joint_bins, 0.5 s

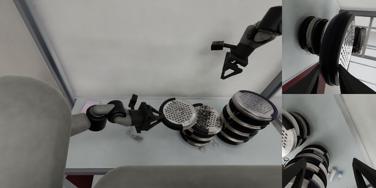R joints -75 53 -67 -79 21 40 -67, 553 -309 266, 7 16 -98, 87 -49 -1, 69. L joints -21 61 -56 -126 124 18 5, 381 -23 171, 27 -89 -37, 15 -34 93, 28. Torso joints 710. Base. Camera 65 63 618, 71 -2 -71, -1 -100 2

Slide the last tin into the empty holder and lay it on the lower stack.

127 129 129 128 127 128 128 197 113 87 112 151 124 126 146 0 128 128 128 128
